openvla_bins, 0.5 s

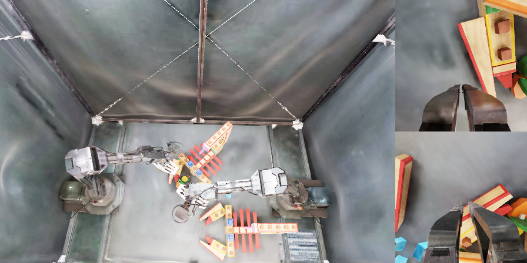R -26 335 1147, -3 44 90, -85 -49 21, 4. L -173 206 1216, -3 44 90, 86 47 -20, 2. Camera 1235, 2 -43 -90

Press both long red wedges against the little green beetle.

128 128 129 128 128 128 10 128 128 128 128 128 128 11
